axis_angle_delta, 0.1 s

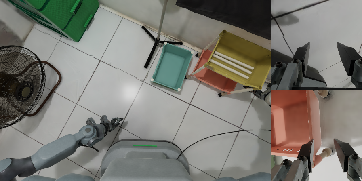R 421 -677 198, 45 22 -87, -43 -79 -43, 34. L 190 169 186, 16 -46 -88, 74 -53 41, 45. Camera 294 11 1231, 11 5 -99, 1 -100 -5

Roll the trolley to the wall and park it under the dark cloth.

right position: -2.9 -0.6 0.6; rotation: 0.74 0.60 0.29 0.1; gripper: 3.4
